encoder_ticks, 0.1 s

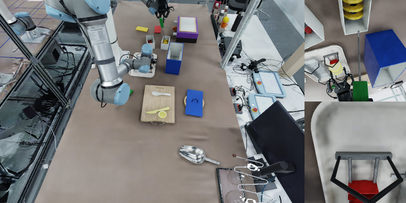R joints 21 -65 91 -43 110 175, 325 -57 37, 1 50 -87, -100 3 1, 68. L joints -49 -101 -96 -176 -135 -173, 416 236 263, 3 -81 -59, 96 -14 24, 26. Camera 419 -1121 994, -3 57 -82, 100 7 1
2292,1307,3081,1561,3295,4039,68,1494,893,952,42,515,74,26

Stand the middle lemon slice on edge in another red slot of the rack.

2293,1302,3090,1556,3296,4038,68,1494,893,952,42,515,74,0
